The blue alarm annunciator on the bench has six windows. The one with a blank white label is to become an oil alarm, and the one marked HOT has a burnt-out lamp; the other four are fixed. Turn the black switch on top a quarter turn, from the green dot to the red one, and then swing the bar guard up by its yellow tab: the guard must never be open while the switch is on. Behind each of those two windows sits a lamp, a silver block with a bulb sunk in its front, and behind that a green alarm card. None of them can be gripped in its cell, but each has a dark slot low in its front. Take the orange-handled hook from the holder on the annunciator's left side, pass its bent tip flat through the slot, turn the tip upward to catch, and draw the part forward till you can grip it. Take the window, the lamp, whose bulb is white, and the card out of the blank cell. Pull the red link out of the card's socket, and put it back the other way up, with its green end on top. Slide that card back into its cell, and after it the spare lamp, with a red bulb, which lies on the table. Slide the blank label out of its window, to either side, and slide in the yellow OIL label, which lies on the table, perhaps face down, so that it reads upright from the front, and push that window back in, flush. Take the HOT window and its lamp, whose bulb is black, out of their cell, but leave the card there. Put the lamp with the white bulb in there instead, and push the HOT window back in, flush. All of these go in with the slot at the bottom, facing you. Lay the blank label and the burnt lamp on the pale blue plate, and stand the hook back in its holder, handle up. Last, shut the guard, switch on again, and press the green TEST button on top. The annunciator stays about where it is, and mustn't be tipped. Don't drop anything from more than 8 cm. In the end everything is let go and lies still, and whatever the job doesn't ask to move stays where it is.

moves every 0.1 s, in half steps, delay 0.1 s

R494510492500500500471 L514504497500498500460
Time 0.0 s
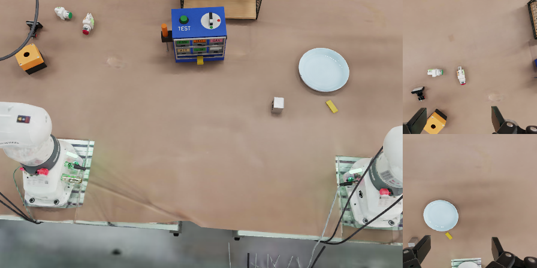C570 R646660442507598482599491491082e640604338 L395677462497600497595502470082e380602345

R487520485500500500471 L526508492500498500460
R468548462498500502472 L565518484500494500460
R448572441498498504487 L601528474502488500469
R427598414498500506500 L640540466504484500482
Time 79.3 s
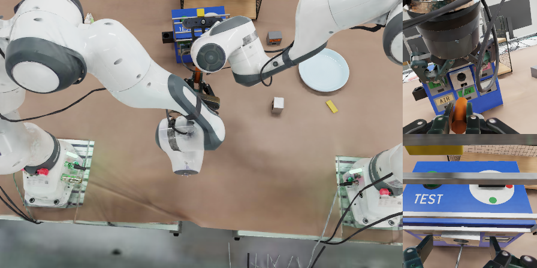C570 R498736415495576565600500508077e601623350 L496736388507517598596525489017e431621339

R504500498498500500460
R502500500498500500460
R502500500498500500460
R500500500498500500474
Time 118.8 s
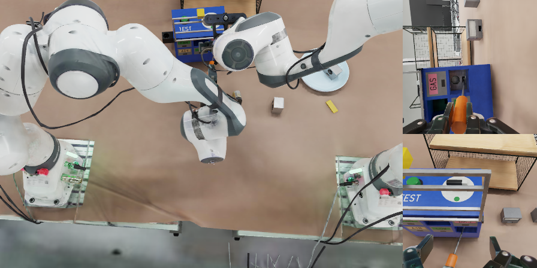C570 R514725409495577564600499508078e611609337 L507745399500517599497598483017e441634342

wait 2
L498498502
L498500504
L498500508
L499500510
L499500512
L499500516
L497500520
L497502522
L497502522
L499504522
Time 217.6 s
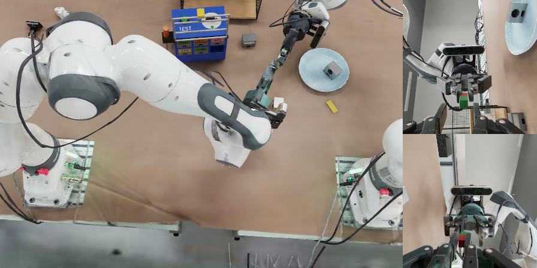C570 R560721388456500410500400500012e645644379 L556721387543501590500600499036e443633332

L522508503
L520508503
L518510505
L514512503
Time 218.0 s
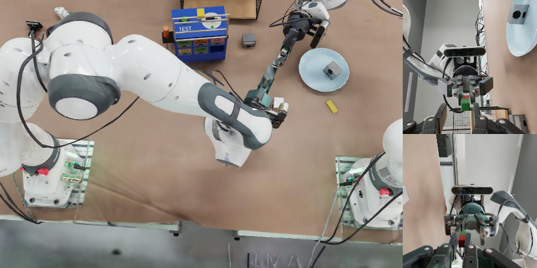C570 R560721388456500410500400500012e645644379 L557720387544501590500600499036e443634332

L510512503
L506508502
hold
L498496500
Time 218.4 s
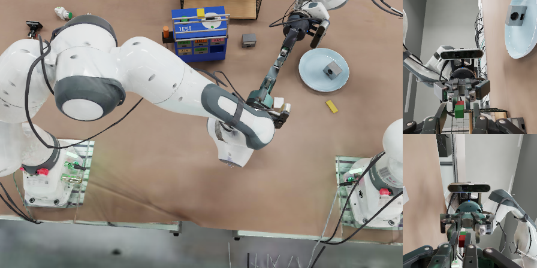C570 R560721388456500410500400500012e645644379 L559722387544501590500600499036e445636333

L496492498
L496492498
L496494498
L494494498
L494494498
L494494498
L494494498
L494494498
L494494498
L496496498
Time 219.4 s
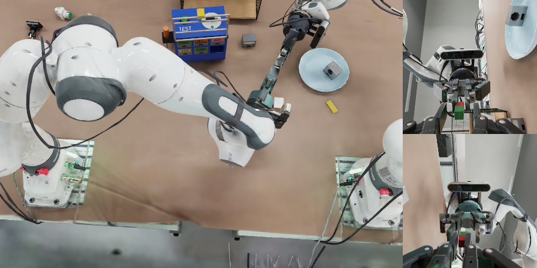C570 R560721388456500410500400500012e645644379 L559722387544500590500600500036e445636333

L494496498
L494498498
L494500500
L494500500
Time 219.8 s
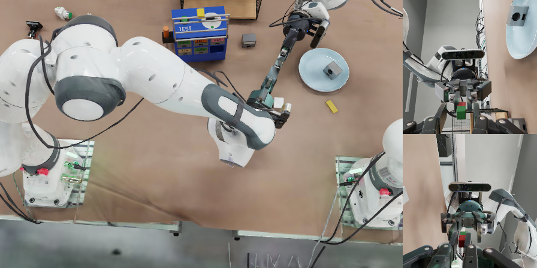C570 R560721388456500410500400500012e645644379 L559721387544500590500600500036e445636333

hold
hold
L500500500500500498464
L502502500500500498464
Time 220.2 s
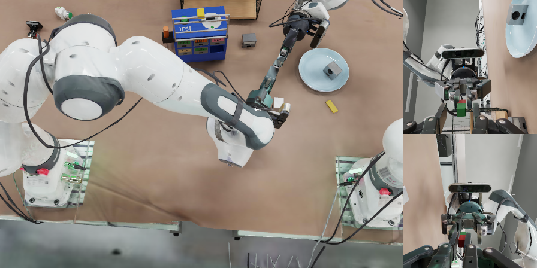C570 R560721388456500410500400500012e645644379 L558721387544500590500600500035e445635333

L502502500500500498466
L502502500500500498480
L502500500500500498489
L502500500500500498489
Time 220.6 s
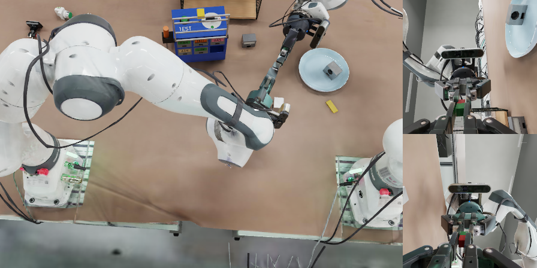C570 R560721388456500410500400500011e644644379 L558722387544500590500600500011e444635333

L502500500500500498489
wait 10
R500500500500500498522
R500500500500500498522
R500500500500500498522
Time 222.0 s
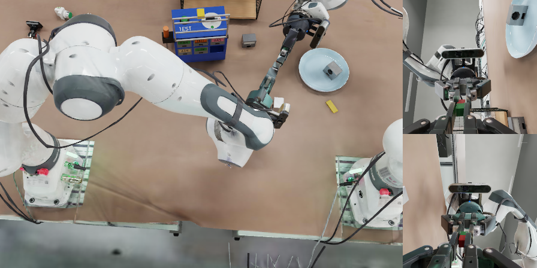C570 R560721388456500410500400500016e645644379 L558721387544500590500600500011e444635333

R500498500498500500513
R498496498 L504504500
R496494498 L504504500
R496494498 L504504500
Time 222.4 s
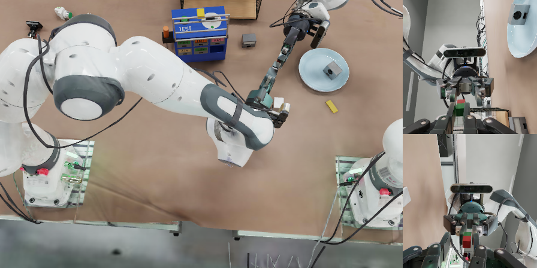C570 R560722388456500410500400500033e645644379 L558721387544500590501600500011e445635333

R496494498 L504504500
R498494498 L504504500
R498494500 L502504500
R498494500 L502504500
R500494500 L502504500
R500494502 L502504500
R502496504 L502504500
R507496518 L502504500
R514496531 L500504498
R521498545500500500540 L491502488496498502490
R525500557500500500540 L483502477494494502490
R523504551500500500539 L456500472480480503490
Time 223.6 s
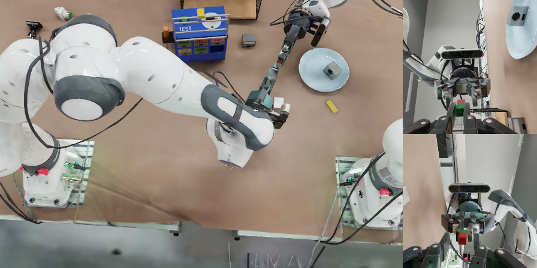C570 R561720390456500410499400500040e644644379 L559722386544500590501600500011e445635332

R518508541498500500527 L428500468468466506490
R513512525498498500515 L399496480450448507490
R509512518 L381484491438436506490
R509512512 L370482504430426502490
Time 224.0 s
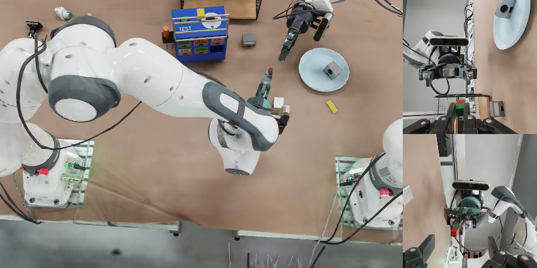C570 R562720394455500411500400501073e645646380 L551726382529516594502598482011e443633332

R507512512 L366484512424422498490
R507510512 L365496514423422490490
R507510512 L366506510425422484490
R505508510 L370514504427422478490
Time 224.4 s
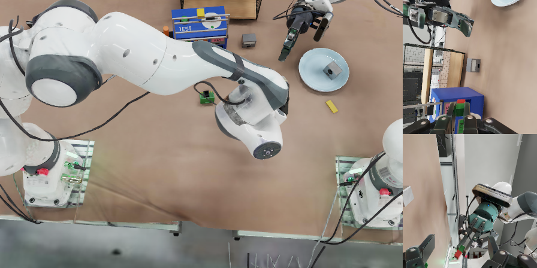C570 R563720395456499410499400501073e645647380 L533725384493551586519585451011e437626336

R500508506 L372518495430420472490
R489512489512490495500 L375516491436416464490
R481516475521482489500 L373516487442414459490
R461524450543468481500 L367518484449412457490
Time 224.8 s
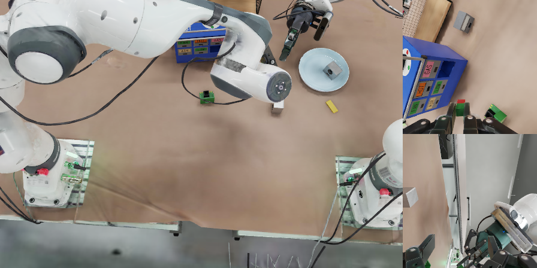C570 R564722395458501409499400500073e644648381 L518729386473580554553559440011e428620344

R444530435561456474500 L361516480455410455490
R433534420579444473500 L358516476461408452490
R433532408589438475500 L356516474467406452490
R440532401593432485500 L354520474473408455490
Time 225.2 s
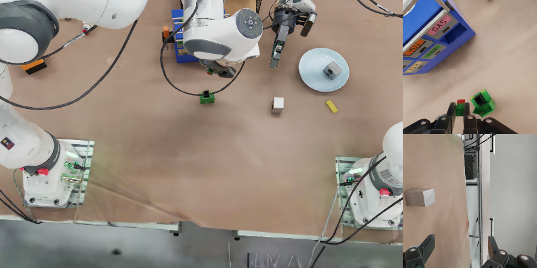C570 R555728388480527406492404474073e634643378 L504733388479596519588527460011e415613348

R452534401594430493500 L352522475480410459490
R466538404590426503500 L358526474486426469490
R477540411585422511500 L366528476491440477490
R483542417579418517500 L390522476497462488490
